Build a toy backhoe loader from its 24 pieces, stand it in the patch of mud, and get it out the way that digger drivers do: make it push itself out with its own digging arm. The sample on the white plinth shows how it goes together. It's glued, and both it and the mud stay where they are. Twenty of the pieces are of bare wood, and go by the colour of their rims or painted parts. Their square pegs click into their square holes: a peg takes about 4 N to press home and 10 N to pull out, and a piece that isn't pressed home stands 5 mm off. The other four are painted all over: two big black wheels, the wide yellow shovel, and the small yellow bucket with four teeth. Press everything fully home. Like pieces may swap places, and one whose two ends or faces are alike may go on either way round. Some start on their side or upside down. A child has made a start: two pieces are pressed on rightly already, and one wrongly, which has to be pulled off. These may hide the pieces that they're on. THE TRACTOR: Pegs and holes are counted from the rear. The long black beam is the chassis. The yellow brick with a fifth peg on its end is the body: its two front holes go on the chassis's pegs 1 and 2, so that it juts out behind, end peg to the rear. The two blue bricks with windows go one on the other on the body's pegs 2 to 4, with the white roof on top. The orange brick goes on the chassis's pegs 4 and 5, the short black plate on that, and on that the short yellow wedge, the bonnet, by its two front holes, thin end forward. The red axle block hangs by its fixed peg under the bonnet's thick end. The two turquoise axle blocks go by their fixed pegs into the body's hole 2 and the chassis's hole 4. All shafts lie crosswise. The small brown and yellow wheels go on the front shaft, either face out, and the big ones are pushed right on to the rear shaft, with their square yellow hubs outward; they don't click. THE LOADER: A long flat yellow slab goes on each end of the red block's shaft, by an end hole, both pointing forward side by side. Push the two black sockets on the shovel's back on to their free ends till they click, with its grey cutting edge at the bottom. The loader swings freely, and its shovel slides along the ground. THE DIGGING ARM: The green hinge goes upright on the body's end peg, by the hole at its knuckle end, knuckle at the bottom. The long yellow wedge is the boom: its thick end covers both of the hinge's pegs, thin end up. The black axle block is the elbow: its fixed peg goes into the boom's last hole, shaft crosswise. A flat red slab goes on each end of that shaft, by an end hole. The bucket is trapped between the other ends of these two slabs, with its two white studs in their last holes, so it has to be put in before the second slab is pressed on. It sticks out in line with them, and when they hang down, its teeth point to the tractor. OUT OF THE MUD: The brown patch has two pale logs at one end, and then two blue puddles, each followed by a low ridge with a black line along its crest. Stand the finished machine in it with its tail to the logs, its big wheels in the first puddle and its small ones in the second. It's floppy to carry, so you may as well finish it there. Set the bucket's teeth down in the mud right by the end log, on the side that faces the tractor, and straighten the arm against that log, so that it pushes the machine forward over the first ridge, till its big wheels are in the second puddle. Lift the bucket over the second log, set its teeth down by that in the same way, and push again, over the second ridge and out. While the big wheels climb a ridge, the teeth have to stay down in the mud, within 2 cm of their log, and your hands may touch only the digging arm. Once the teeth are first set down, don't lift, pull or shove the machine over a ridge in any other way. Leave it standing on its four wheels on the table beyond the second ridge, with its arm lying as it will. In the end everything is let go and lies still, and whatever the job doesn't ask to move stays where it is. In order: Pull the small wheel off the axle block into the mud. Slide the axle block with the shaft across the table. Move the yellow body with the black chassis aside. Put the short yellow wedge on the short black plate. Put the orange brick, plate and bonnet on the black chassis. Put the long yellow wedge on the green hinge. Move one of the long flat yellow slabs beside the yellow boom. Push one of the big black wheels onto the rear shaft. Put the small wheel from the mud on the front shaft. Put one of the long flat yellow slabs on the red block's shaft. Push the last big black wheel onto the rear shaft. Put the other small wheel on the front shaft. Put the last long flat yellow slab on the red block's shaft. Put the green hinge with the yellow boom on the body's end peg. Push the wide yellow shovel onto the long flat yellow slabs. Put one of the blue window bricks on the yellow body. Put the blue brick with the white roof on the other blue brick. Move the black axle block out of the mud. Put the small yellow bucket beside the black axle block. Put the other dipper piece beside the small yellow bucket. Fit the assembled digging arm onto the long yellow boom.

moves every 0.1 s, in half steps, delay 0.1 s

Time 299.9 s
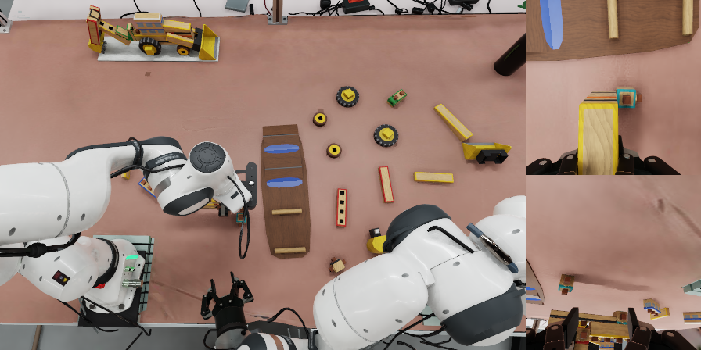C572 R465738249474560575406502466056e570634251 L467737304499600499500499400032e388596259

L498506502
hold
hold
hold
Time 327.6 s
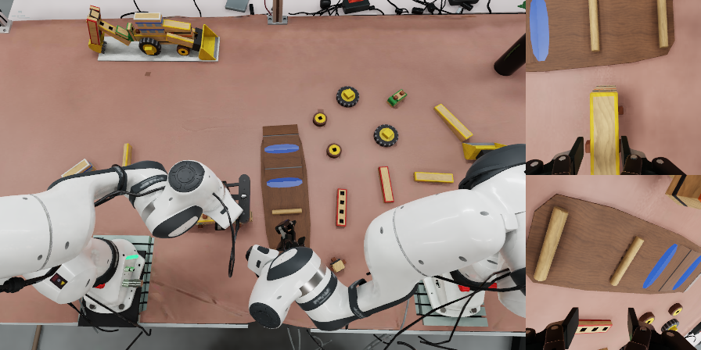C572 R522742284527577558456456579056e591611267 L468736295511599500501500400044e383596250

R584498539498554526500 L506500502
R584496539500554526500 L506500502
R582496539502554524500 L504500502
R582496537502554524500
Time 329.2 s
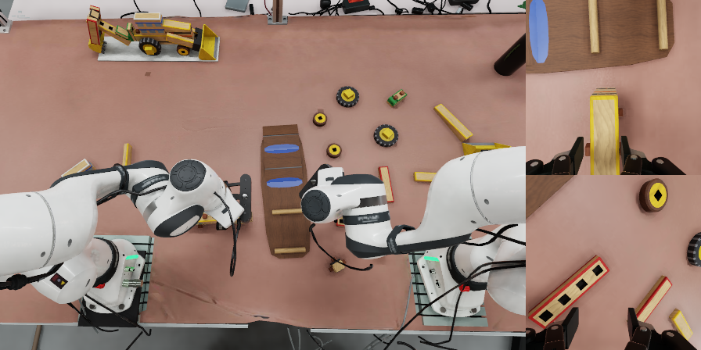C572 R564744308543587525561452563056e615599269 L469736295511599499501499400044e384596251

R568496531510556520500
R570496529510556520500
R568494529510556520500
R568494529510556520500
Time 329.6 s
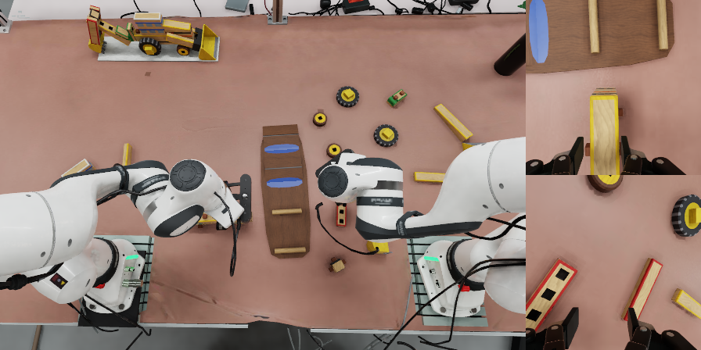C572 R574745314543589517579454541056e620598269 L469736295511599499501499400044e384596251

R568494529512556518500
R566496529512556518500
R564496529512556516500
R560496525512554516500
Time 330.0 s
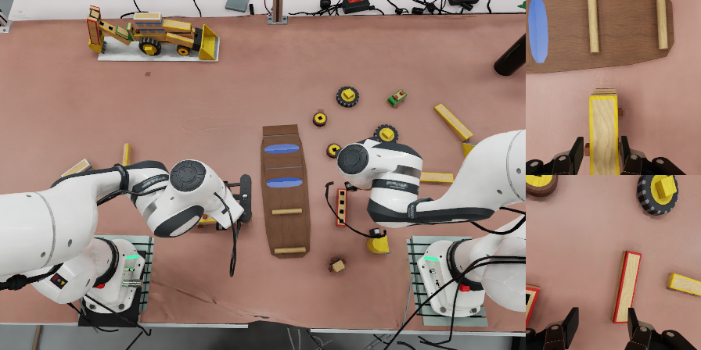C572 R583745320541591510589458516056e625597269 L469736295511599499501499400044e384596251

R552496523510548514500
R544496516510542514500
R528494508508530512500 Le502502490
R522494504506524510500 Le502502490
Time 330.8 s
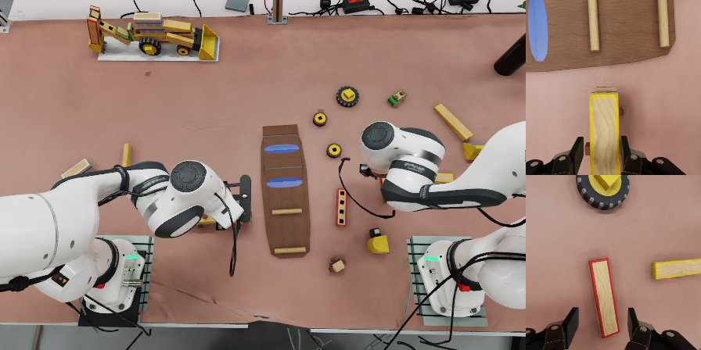C572 R594746326538593503592463486056e629596269 L468737295511599500500499400044e384596251

R518494504506520510500 L502494500
R516494504506518510500 L502494500
R512492500506514508500 L500494500
R508492498504510506500 L500494500
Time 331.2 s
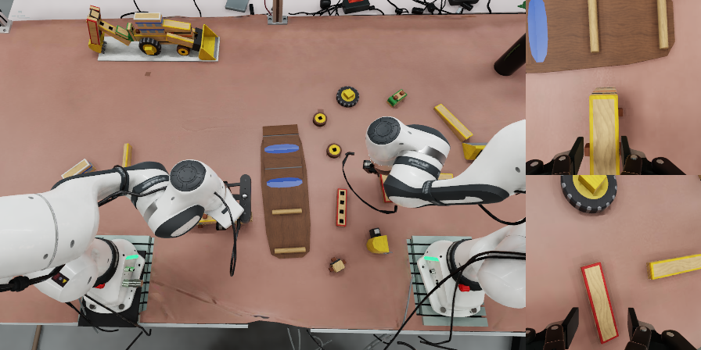C572 R597746327536593502591465478056e630596269 L469737295511599499501499400044e384596251

R504492496504508506500 L498496500
R502492496504506506500 L498496500
R502492494504506506500 L496496500
R502492494504506506500 L496496500
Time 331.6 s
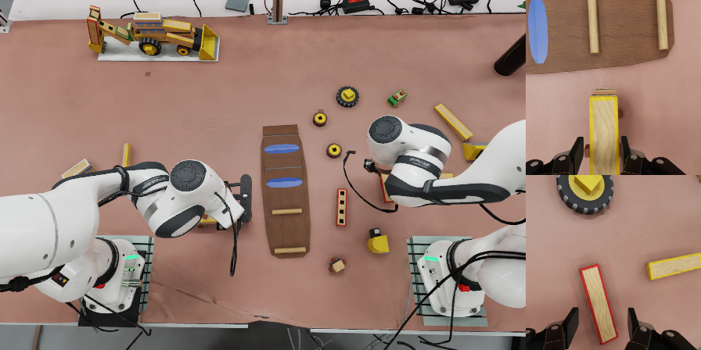C572 R597746328536593502591465476056e631596268 L469737295512599499501499400044e384596251

R502494496502504506500 L496498500
R502494496 L496498500
L494500500
L494500500
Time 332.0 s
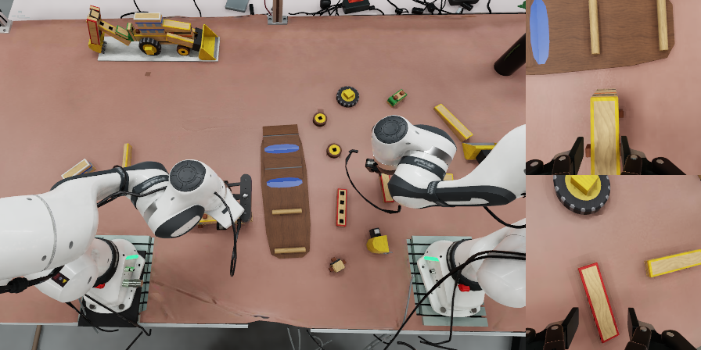C572 R597745327534594502591468474056e632596266 L469736295512599500501499400044e384596250

L496502500
hold
R498504502
R498504502
R498504502
R498504502
R498504502
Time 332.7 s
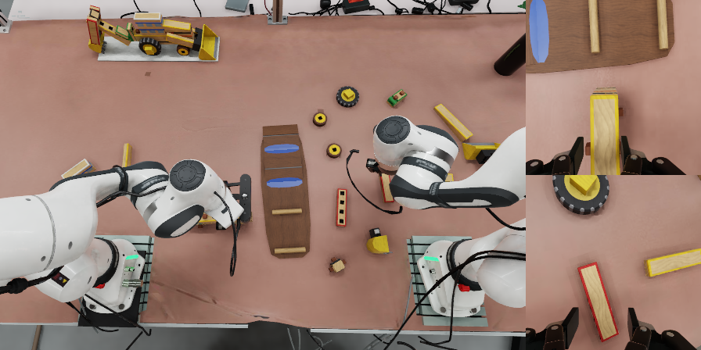C572 R597744327533594502591468474056e633596266 L469736295511599499501499400044e384596250

R498504502
R498504502
R498504502
R498504502
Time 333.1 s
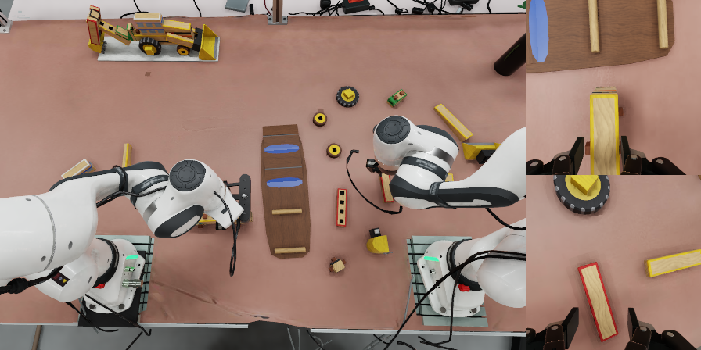C572 R597744327533594502591468474056e633596266 L468736295511599499501499400044e384596250

hold
hold
hold
hold
hold
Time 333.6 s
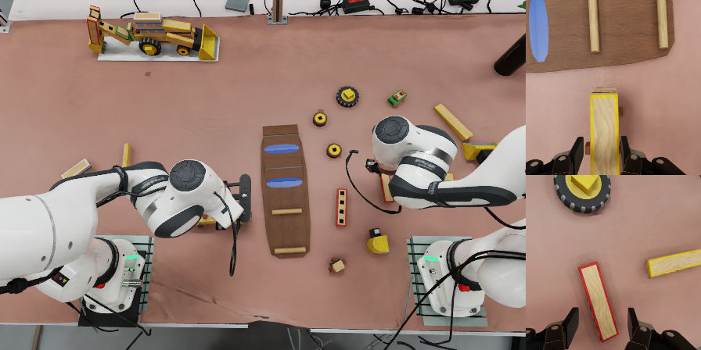C572 R597745327533594502591468474056e632596266 L468736295511599499501499400044e384596250

hold
hold
R520500510504516502500
R540500520506532504500
R554502531510546506500
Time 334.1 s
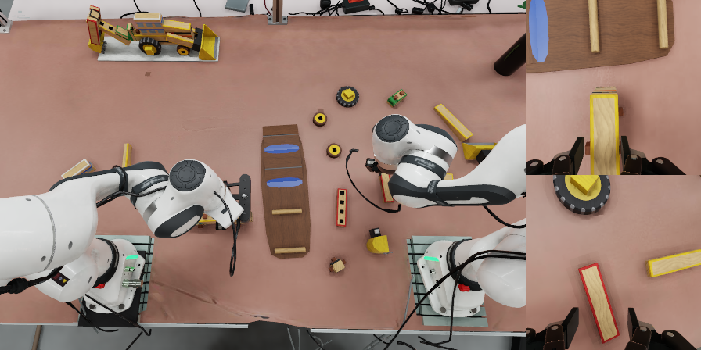C572 R598745328533594501591468472056e632596267 L468736295511599499501499400044e384596250

R562502535510554508500
R564502533512556508500
R564504529512558508500
R562504527512558508500
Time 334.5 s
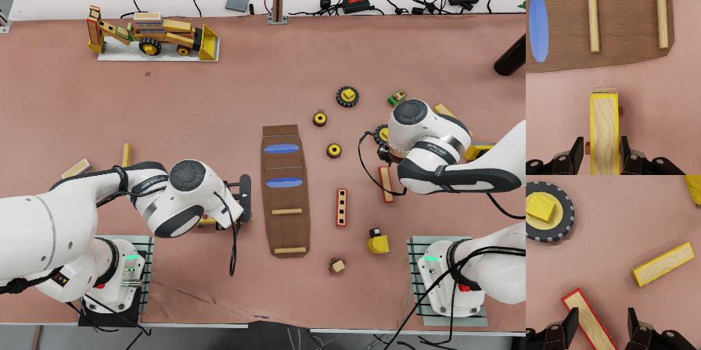C572 R607745334530595497582473449056e634596268 L468736295511599499501499400044e384596250

R560504525512558506500
R558506525512558506500
R558506525512558506500
R558506525512558506500
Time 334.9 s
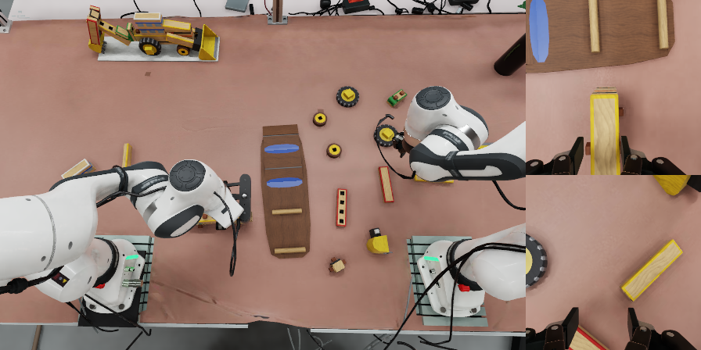C572 R615745339526596494567478429056e636596269 L469736295511599499501499400044e384596250

R558508527510558506500
R558508529510558506500
R556508531510558506500
R556506533510558504500
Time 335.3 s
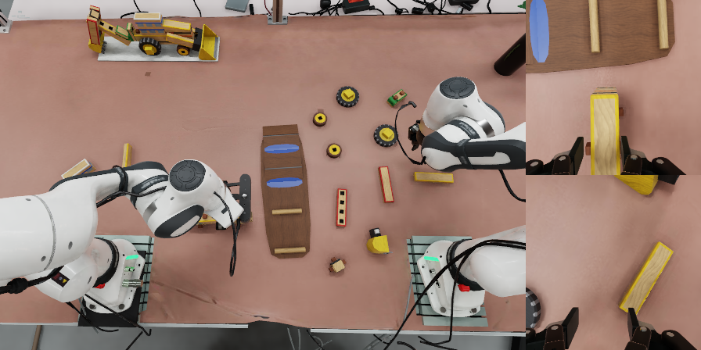C572 R626746344520598492542484411056e638596270 L469736295511599499501499400044e384596250

R556506535510558504500
R556506535510558504500
R556506537508558502500
R556508537508558502500
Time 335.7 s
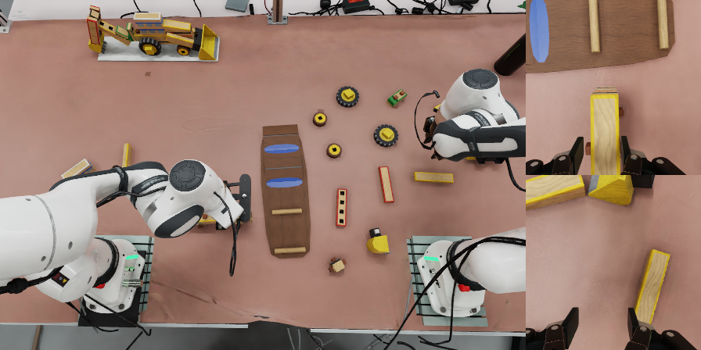C572 R634746349514599492516489402056e639597273 L469736295511599499501499400044e384596250

R556508537508558502500
R556508537508558502500
R556508537508558502500
R556506537508558502500
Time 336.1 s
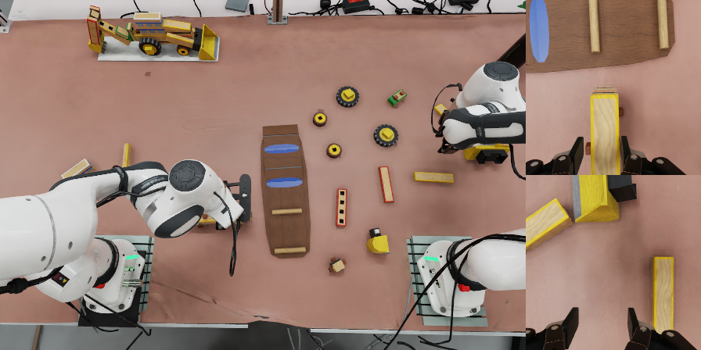C572 R642747354511599492491493401056e640597276 L469736295511599499501499400044e384596250

R556506537508558502500
R556506537508558502500
R558506537508558502500
R558506537508558502500
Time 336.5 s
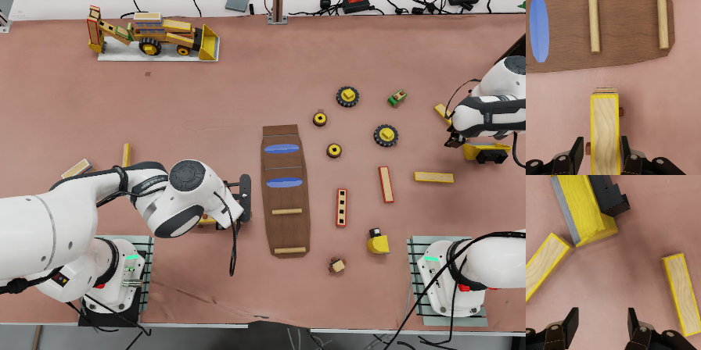C572 R652747359506600494461496408056e641598280 L469736295511599499501499400044e384596250

R558506537506558502500
R558506537506558502500
R556506537506556500500
R542506526504542500500
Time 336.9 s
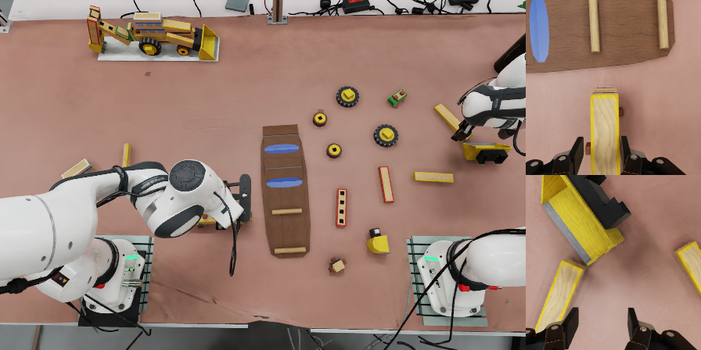C572 R659748364502600496439498421056e642599284 L469736295511599499501499400044e384596250

R534506522504536500500
R530506520504534500500
R528504520504532500500
R522502514502524500500
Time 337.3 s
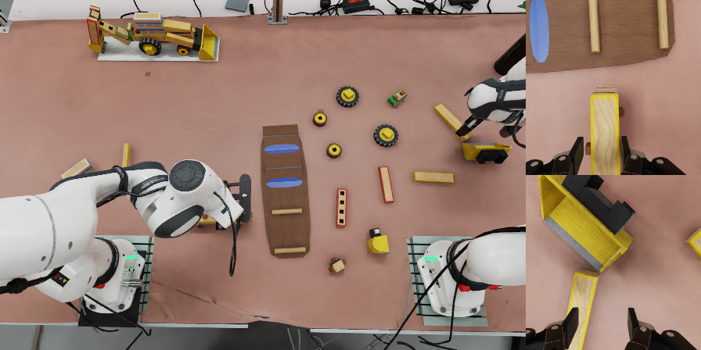C572 R666749368500600498424499435056e643601288 L469736295511599499501499400044e384596250

R520502512502522500500
R518500510502520498500
R518500510502520498500
R514500508502516498500
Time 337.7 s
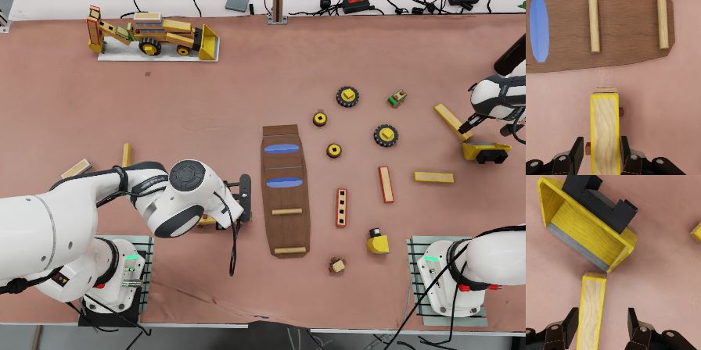C572 R669749370500600499418499443056e643601289 L469736295511599499501499400044e384596250

R514500508502516500500
R514502508502516500500
R514502508500516500500
R512502506500514498500
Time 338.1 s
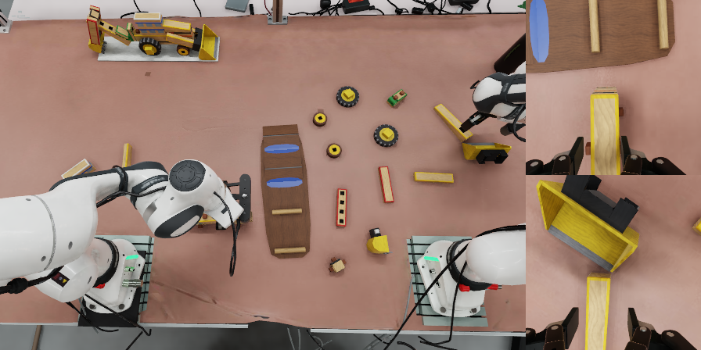C572 R670749371499600500415499447056e643602290 L469736295511599499501499400044e384596250

R508500504500510498500
R504500502500508498500
R504500502500506498500
hold
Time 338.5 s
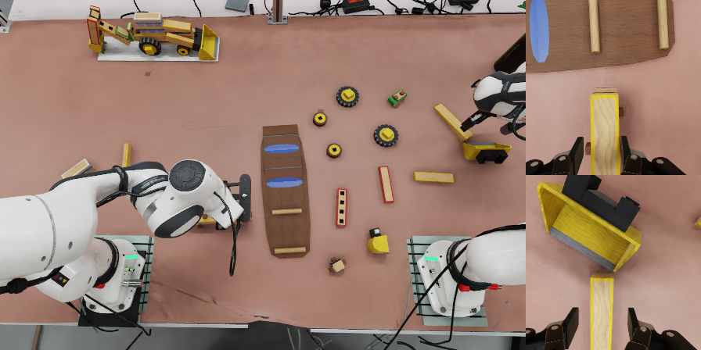C572 R671749372499600500413500450056e643602291 L469736295511599499501499400044e384596250

hold
hold
hold
hold
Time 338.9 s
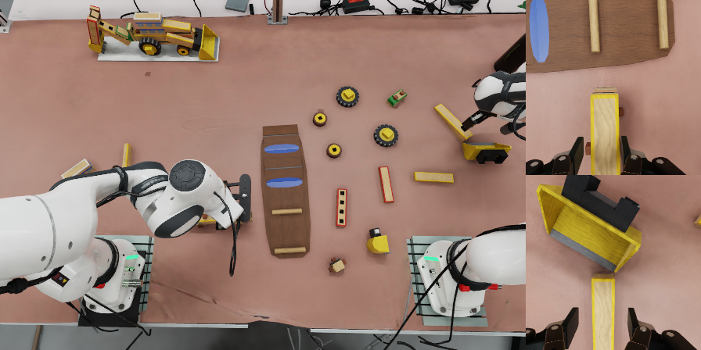C572 R672749372500600500412500452056e643602291 L469736295511599499501499400044e384596250

hold
hold
hold
hold
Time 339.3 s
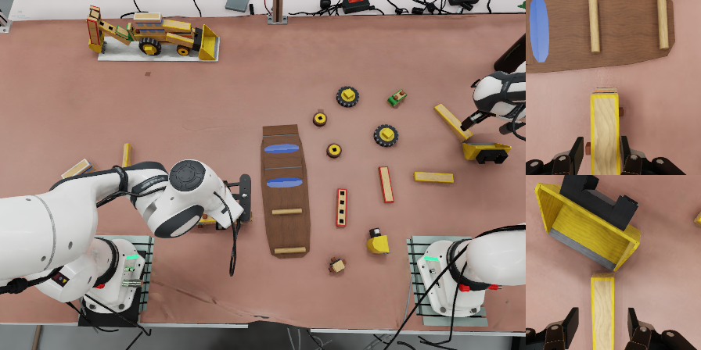C572 R671749372500600500412500452056e643602291 L469736295511599499501499400044e384596250

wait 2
R502506498
R504514500
R504530500
R506544500
R504552502
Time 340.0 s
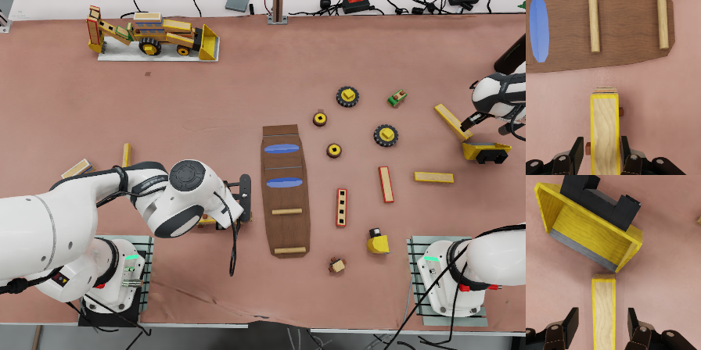C572 R672751372501600500412501452056e643603293 L469736295511599499501499400044e384596250

R500552502
R496544504
R496536506502498506500
R498528504502498506500
